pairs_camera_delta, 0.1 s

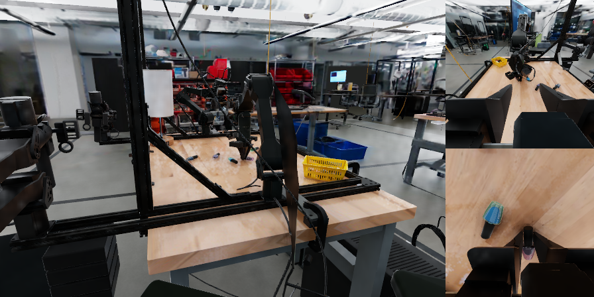R 100 39 1088, 1 97 23, 55 -20 81, 16. L 9 -225 1284, 26 50 -83, -96 7 -26, 45. Camera 351, 0 -96 -27

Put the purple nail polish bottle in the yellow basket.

R: position x=+3 y=-24 z=-8 rotation rx=+0.0 ry=-0.1 rz=+0.0 grip=-16 | L: position x=+0 y=+0 z=+0 rotation rx=+0.1 ry=-0.1 rz=+0.1 grip=+1
